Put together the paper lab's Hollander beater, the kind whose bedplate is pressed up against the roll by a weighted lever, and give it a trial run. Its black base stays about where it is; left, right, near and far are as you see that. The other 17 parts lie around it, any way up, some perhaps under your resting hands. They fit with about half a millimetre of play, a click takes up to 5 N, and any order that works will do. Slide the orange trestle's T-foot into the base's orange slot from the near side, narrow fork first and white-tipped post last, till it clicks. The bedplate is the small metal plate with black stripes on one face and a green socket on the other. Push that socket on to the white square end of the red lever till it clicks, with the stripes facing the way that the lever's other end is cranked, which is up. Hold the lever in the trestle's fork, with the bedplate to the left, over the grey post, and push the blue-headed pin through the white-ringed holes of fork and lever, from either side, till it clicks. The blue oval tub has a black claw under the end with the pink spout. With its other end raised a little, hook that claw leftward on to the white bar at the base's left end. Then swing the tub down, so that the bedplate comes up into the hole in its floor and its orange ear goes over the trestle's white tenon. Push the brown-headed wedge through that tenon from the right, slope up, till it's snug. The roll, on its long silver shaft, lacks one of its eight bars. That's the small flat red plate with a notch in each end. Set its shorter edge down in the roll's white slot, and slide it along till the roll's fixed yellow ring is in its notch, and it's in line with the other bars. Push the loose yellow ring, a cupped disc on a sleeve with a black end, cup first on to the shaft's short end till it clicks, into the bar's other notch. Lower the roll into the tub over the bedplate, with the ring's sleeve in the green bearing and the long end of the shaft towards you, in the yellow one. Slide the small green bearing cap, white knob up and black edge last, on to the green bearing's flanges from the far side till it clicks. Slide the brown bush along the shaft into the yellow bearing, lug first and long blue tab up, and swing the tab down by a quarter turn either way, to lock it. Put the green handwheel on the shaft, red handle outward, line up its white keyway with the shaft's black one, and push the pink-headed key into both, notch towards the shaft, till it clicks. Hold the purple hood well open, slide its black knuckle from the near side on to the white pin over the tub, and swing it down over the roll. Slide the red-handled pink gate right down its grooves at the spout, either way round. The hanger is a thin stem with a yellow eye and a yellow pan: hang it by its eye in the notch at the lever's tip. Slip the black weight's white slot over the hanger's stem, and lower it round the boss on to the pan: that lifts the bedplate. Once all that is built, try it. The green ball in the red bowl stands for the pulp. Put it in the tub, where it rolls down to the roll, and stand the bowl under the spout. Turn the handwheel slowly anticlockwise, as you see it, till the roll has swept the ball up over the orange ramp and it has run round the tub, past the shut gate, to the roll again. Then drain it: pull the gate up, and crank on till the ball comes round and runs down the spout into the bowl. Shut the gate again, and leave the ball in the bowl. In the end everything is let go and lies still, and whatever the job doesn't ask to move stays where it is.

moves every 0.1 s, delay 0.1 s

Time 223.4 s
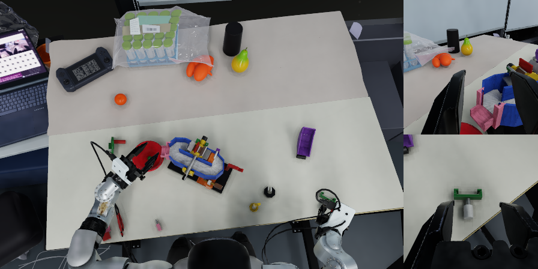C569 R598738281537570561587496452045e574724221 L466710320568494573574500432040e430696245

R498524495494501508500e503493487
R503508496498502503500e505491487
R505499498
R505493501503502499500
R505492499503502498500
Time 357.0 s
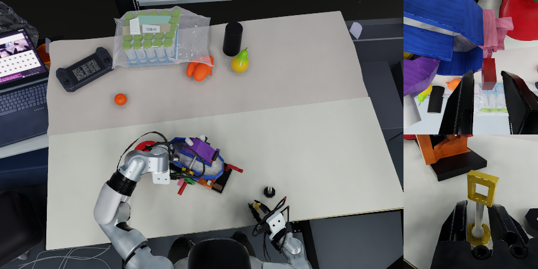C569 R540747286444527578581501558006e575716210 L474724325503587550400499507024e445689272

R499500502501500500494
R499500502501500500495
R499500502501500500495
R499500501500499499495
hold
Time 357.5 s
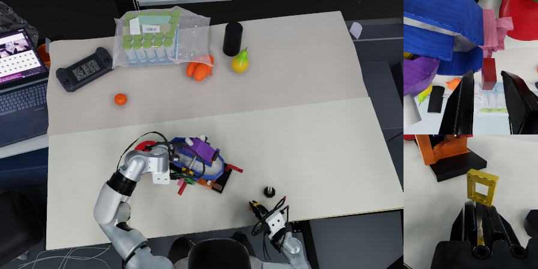C569 R540747287444527578581501558006e575717210 L474724325503587550400499507024e445689272

hold
hold
hold
R500491500 L499492497
R500483500 L499483494
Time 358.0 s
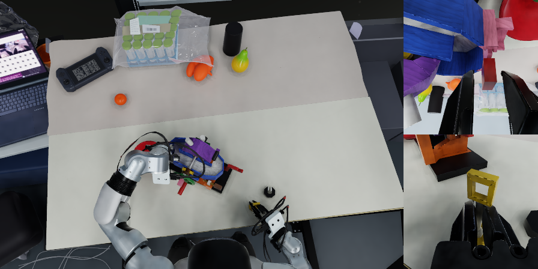C569 R539747287443528577580500559006e577717214 L474723325503587550400499507024e444688271

R494475516504484500496 L493476489499492494500
R487473531507467500496 L488475486498485487500
R486476539502455499496 L484483489494473478508
R488482536494453498496 L483492493491465472508
R491489528491468500496 L482500496487459470507
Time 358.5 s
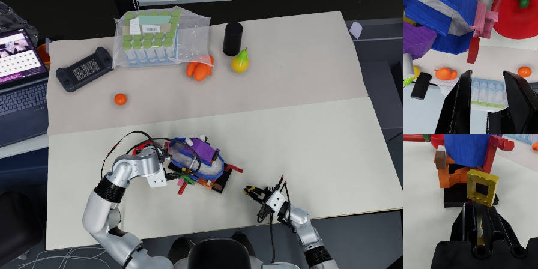C569 R532735300413527541540493591005e582717232 L468715320507588547404519478031e440685266

R493495521491484503496 L482501498486457471500
R495500511494495503496 L484503499485457471500e493496490
R496498508498499502496 L482505500484457471500e493495490
R499497504 L482510500482457472505
R500494505 L484512500482458471505
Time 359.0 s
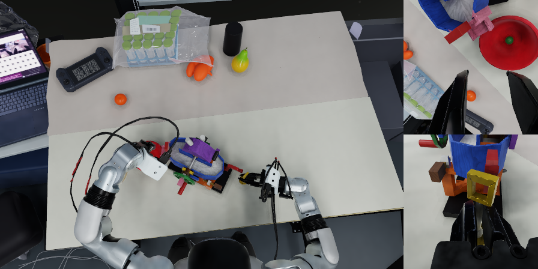C569 R530736304408529525527502596005e581716248 L461717319521592534457540419037e436686261

R501493505 L481514500482456472505
R501493505 L481513500482456472500
R501493505 L481513502483456473500
R501493505 L481516502483456474500
R501494504 L484518502485461478500
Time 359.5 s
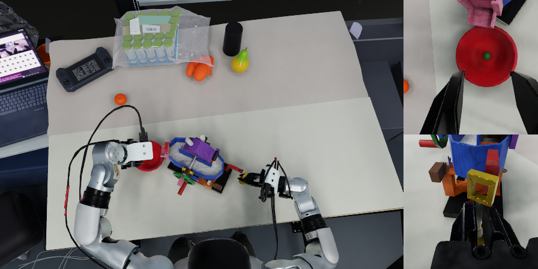C569 R529735304408529525527502596005e581716248 L455723319535589529524521405041e436688261

R501495503 L485519502486466481500
R501497502 L487516501490475487500
R500498502 L490513501493482492500
L494508500496490497500
L497504500498495499500
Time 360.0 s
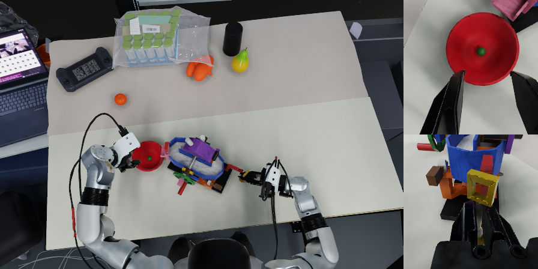C569 R530734305407528526527501596005e581716249 L451729319541586530558501419041e436691261

L497502500
L498502500
L498502500
L498501500
L498501500
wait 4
R499501500
R497501501499500499496
R495501502
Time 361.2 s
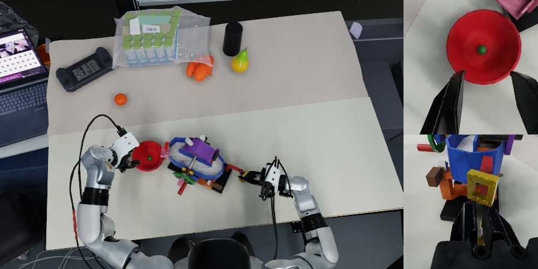C569 R529734306407527526528501596005e580716249 L450729319541586531560500420041e436691261

R494502502
R495503500
R497503499
R499503501
R500503503
